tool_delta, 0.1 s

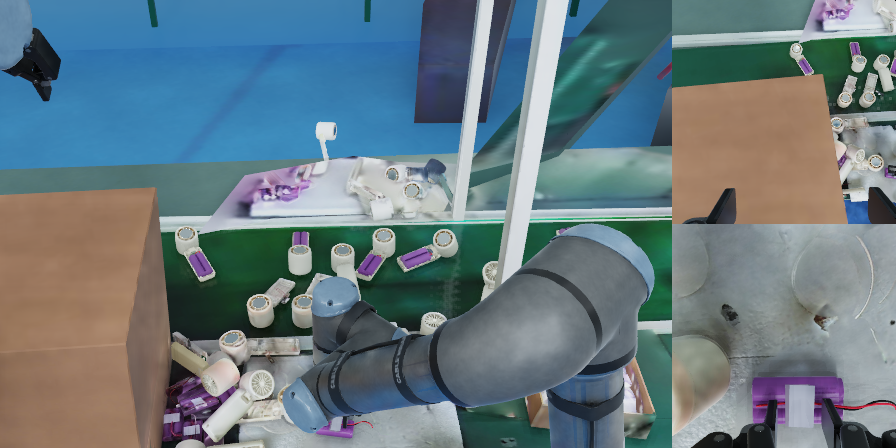R -1 1076 835, 0 100 0, 99 0 -15, 34. L -390 387 773, 0 89 46, 100 0 0, 88. Camera 1120, 0 60 80, 100 0 0

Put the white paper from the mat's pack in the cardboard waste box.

R500500506
